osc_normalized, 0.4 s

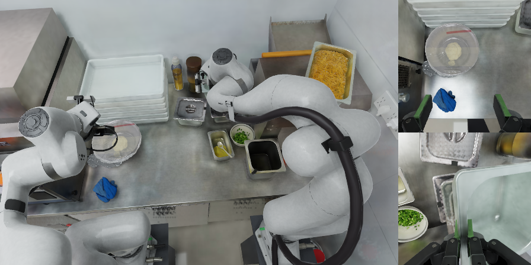R 608 -122 281, 36 -8 -93, 93 0 36, 12. L 345 376 395, 47 1 -89, 0 -100 -1, 91. Camera -123 23 1099, 53 -3 -85, -8 -100 -2

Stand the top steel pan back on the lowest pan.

[-0.027, 0.680, 0.054, -0.004, -0.002, -0.124, 1.00, 0.000, 0.000, 0.000, 0.000, 0.000, 0.000, -1.00]
